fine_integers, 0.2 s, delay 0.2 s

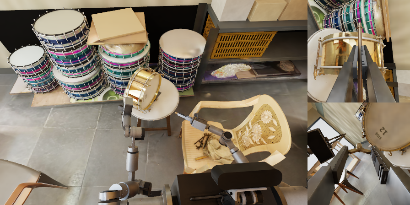R 533 15 369, 54 84 -1, 57 -37 -74, 31. L 636 350 415, 93 5 -37, 37 -24 90, 5. Camera -46 230 1328, 58 -4 -81, -7 -100 1
53343,1514,36862,-16677,-1463,-10136,3098,63576,34990,41462,16786,13640,11932,505

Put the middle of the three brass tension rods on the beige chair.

53344,1511,36883,-16667,-1481,-10125,0,63526,34293,41267,16801,13640,11914,0
